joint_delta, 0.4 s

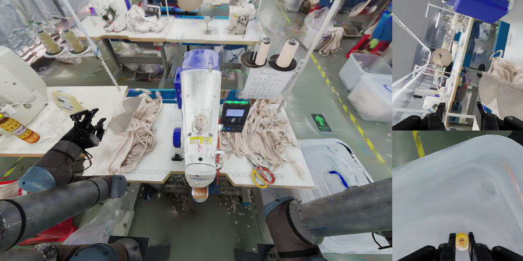R joints 11 -66 136 -159 -91 -59, 206 -673 -84, -1 1 -100, 34 94 0, 19. L joints 94 -86 148 -231 -96 -100, 483 438 288, 98 -3 -19, -19 -20 -96, 44. Camera 77 -1 754, 59 5 -81, 4 -100 -3

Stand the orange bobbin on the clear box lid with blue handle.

R499500501498499500540 L500500500500500500499
